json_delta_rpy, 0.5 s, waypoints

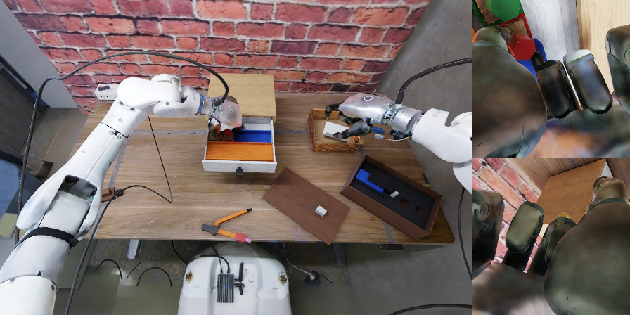R 584 -282 302, 13 43 -90, -90 -32 -29, 43, tips 40 -135 242, 41 -190 243, 32 -140 150, 53 -143 143, 67 -149 120. L 634 37 207, 17 9 -98, 50 -87 1, 32, tips -8 145 238, -7 187 236, 4 149 142, 22 154 133, 41 162 118. Camera 148 3 833, 52 0 -85, 1 -100 0

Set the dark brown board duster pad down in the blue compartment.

{"right": {"position": {"x": -0.1, "y": 0.1, "z": -0.2}, "rotation": {"roll": 0.1, "pitch": -0.1, "yaw": 0.0}, "grip": 0.44, "thumb": {"thumb_x": 0.0, "thumb_y": 0.1, "thumb_z": 0.0}, "index": {"index_x": 0.0, "index_y": -0.1, "index_z": 0.0}}, "left": {"position": {"x": -0.2, "y": 1.4, "z": 17.3}, "rotation": {"roll": 0.0, "pitch": 0.0, "yaw": 0.1}, "grip": 0.38}}
